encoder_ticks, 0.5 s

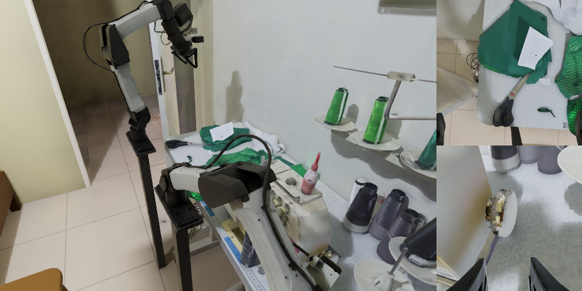R joints -85 151 108 -76 -64 -113, 189 -604 89, 87 30 -39, 27 -95 -13, 34. L joints 14 78 98 -84 7 11, 278 269 396, 45 -1 -89, 2 -100 2, 98. Camera -180 -806 659, 42 75 -51, 87 -49 0
1086,3771,3280,1185,1320,758,34,2205,2936,3163,1092,2123,2171,98

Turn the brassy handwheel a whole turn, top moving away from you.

1092,3794,3282,1187,1289,736,35,2205,2936,3163,1092,2123,2171,98
